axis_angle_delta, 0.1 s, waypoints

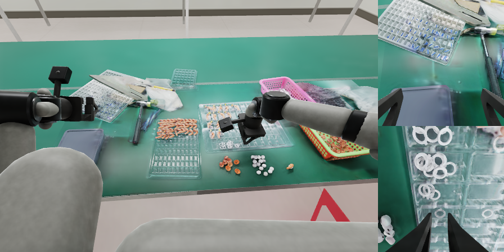R 504 -151 17, -1 0 -100, 99 11 -1, 18. L 500 397 162, 75 1 -66, 0 -100 -1, 89. Base. Camera 67 57 556, 68 0 -73, 2 -100 1

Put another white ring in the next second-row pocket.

right position: 0.0 0.1 -0.8; rotation: 0.52 -0.75 0.40 0.7; gripper: 1.8
left position: 0.0 -0.1 0.0; rotation: -0.85 -0.46 -0.24 0.5; gripper: 8.9
base: 0.0 0.0 0.0
